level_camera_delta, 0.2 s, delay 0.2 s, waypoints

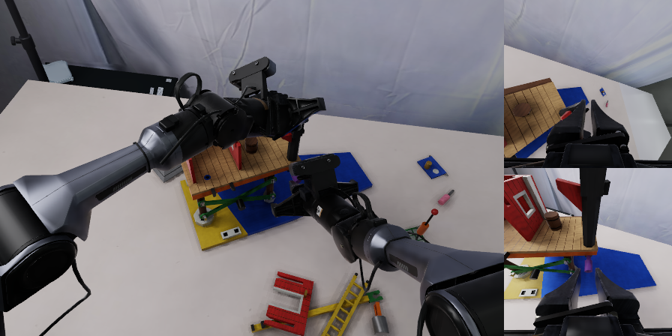R 96 625 441, -27 55 79, 95 -1 32, 24. L 82 487 490, 59 56 58, 78 -58 -23, 9. Camera 734, 0 79 61, 100 0 0

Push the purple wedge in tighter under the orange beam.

R503491499503500501501 L500500499500500501499
